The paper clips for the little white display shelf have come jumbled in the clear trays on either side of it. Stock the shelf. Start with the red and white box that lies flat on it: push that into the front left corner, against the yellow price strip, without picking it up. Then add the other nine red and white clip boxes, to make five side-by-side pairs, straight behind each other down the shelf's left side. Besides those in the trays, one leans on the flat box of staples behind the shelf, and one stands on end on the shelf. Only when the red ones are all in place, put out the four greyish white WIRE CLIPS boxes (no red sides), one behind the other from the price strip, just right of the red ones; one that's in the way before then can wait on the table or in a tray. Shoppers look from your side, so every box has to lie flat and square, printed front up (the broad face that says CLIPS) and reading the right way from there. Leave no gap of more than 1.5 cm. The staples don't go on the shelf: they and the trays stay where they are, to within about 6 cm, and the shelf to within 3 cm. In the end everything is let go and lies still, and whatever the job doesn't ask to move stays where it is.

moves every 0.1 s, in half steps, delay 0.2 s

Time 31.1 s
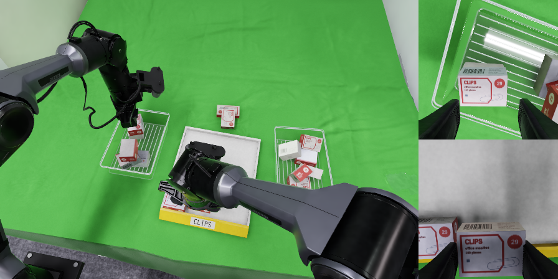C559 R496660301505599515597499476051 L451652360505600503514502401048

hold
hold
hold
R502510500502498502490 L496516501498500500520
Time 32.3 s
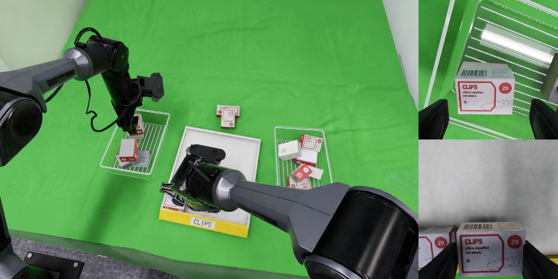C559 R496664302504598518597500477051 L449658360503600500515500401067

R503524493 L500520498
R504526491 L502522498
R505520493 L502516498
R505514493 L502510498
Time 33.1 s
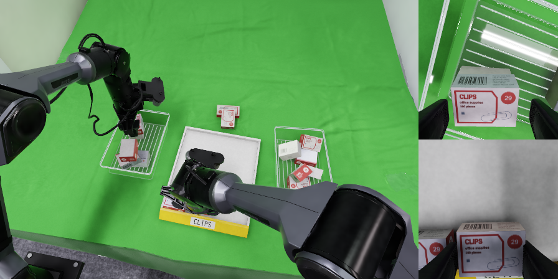C559 R496667302504598518597500477051 L449662360503600500515500401067

R505506495
R503504497
R502502498
hold
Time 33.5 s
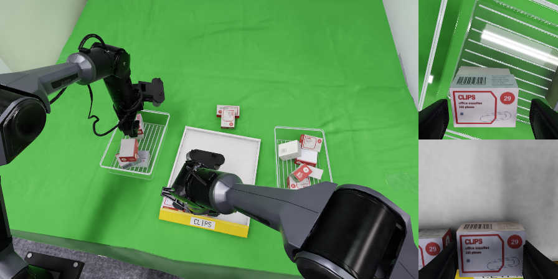C559 R496668301505598518597499477051 L449662360503600500515500401067

hold
R500500500500500500514 L500500500500498500475
R500500500500500500507 L500500500500498500475
R500500500 L500500500500498500487
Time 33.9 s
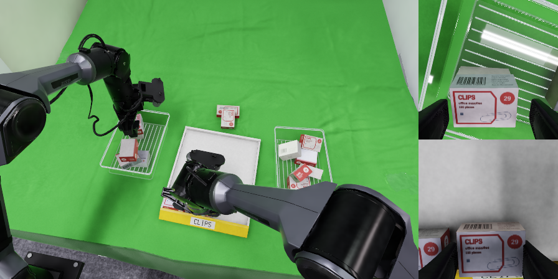C559 R496668301505598518597499477055 L449662360503600500515500401056

L500500500500500500492
L500500500500500500493
L500500500500500500493
hold
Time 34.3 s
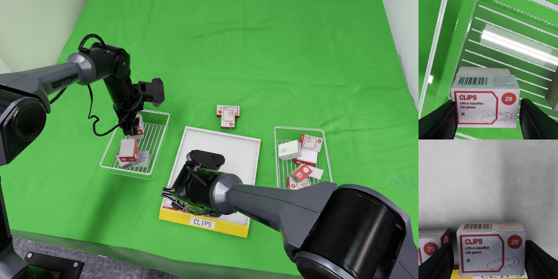C559 R496668301505598518597499477058 L449662360503600500515500401050

R500480498 L500478500
R499462496 L500456500
R499444494 L500438500
R497432497 L500422502
R521442512497508503500 L525434495503484497490
R546458525493514506500 L548452484507470494490
R567472535491520508500 L564468472507458494490
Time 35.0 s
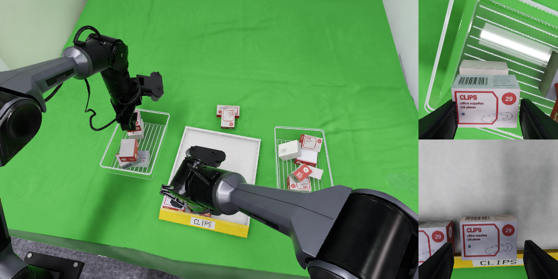C559 R497661301505598518597499477058 L449656360503600500516499401050

R580478538490524508500 L572476462507454492504
R584482531490524510500 L569484459505454493500
R583482527490524510500 L567486457505452493490
R583480523490524512500 L564488456505452493490
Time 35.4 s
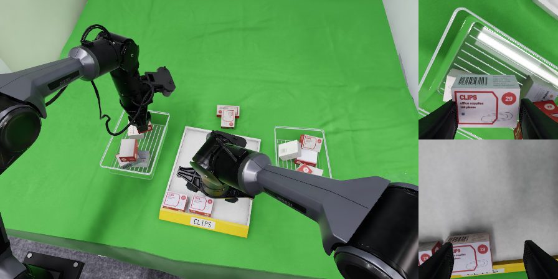C559 R508657307503599513594502465058 L459652354504600502539501408050

R582480521492524512500 L561488452504452491490
R581480518493524514500 L557492449502452491490
R583480515495524513500 L554492446502452491490
R583478513495524515500 L551496442501452494490
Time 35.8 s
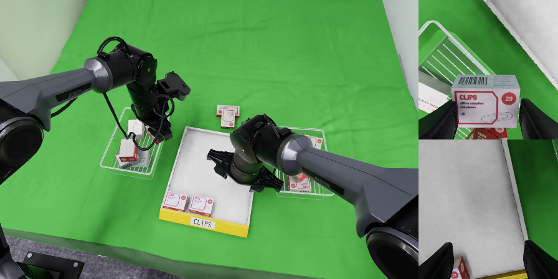C559 R522655312499600509588505452058 L468653345505600504562500422050

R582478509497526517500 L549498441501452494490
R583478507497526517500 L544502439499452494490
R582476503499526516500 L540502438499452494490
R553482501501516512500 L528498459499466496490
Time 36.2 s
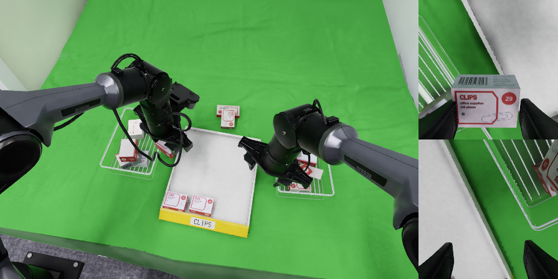C559 R536652314494600507579509439058 L475654335505600505580499440050

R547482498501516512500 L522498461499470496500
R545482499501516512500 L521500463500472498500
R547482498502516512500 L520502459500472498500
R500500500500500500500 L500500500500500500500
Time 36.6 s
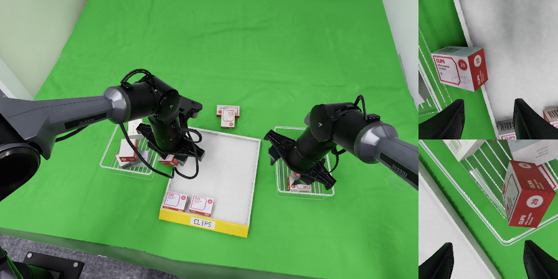C559 R546651314489599508571514431058 L478656327504600504590498457040

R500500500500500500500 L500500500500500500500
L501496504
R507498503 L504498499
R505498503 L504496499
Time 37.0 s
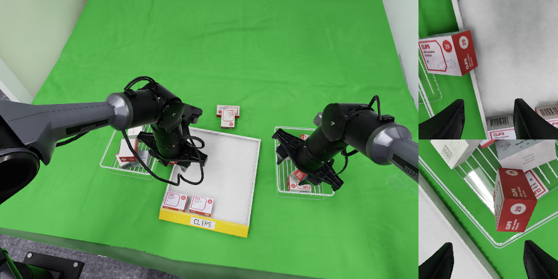C559 R547650314488599508570515431058 L479657325503600503592498460040

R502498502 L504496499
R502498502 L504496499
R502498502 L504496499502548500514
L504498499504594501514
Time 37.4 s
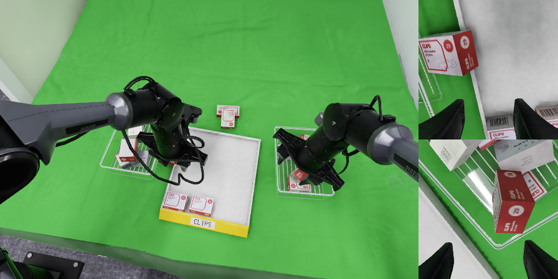C559 R548650314488599509570515430058 L479657325503600503592498461040

L502498502504632501508
L502498500505644503500
L500498502505648503500
L501498504505648503500
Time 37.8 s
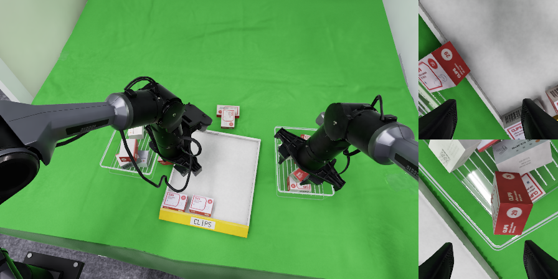C559 R548650314488599509570515430058 L479657325506600501555498417053

L497488517504608491500
L494480528500566482500
L488478539496534472500
L487474544497520466500
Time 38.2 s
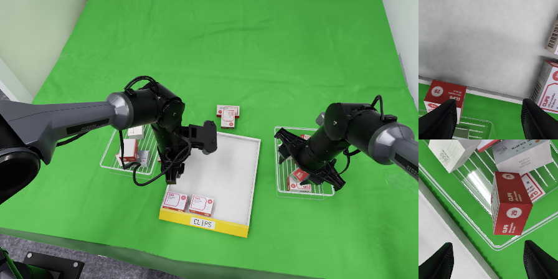C559 R548650314488599509570515430058 L480657327509600497493497400053

L484480542499518465500
L483486536502516469500
L483492526501514475500
L484496520502510481500
